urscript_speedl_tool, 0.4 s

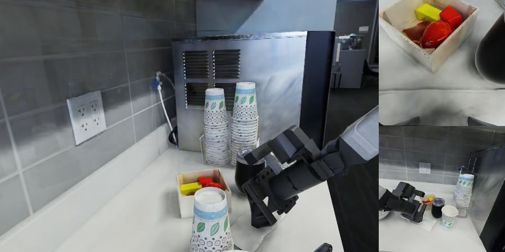R 161 412 526, -51 71 49, 69 -1 72, 73. Camera 428, -2 31 95, 100 5 0

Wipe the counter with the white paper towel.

speedl(in_tool([-0.077, 0.054, -0.063, 0.08, 0.00, -0.10]), a=5)
rq_move(2)
